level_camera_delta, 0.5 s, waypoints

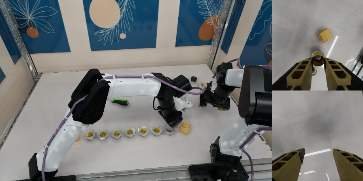R 344 603 609, 3 94 35, 98 5 -19, 67. L 151 606 518, 29 95 14, 47 -1 -88, 26. Camera 676, 0 64 77, 100 0 0

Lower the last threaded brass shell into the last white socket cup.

R515488514506503493501 L497501502501498502496
